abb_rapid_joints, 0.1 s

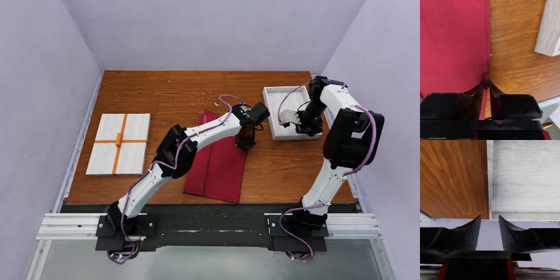R joints -9 115 88 -65 0 -104, 368 -403 75, -1 0 -100, 100 7 -1, 44. L joints -55 146 129 -53 -5 -46, 315 -146 21, 27 -23 -94, -14 -97 20, 12. Camera -118 20 844, 49 -1 -87, 0 -100 2
T_ROB_R: MoveAbsJ [-9.4,114.8,88.4,-65.0,-0.3,-103.8], vmax, fine, tool0;
T_ROB_R: g_MoveTo 43.9;
T_ROB_L: MoveAbsJ [-54.8,146.3,128.6,-53.2,-5.0,-46.2], vmax, fine, tool0;
T_ROB_L: g_MoveTo 11.9;

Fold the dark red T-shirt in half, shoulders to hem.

T_ROB_R: MoveAbsJ [-9.3,115.8,86.8,-62.8,-0.3,-103.8], vmax, fine, tool0;
T_ROB_R: g_MoveTo 43.8;
T_ROB_L: MoveAbsJ [-53.8,142.6,127.1,-55.0,-4.3,-45.3], vmax, fine, tool0;
T_ROB_L: g_MoveTo 0.0;
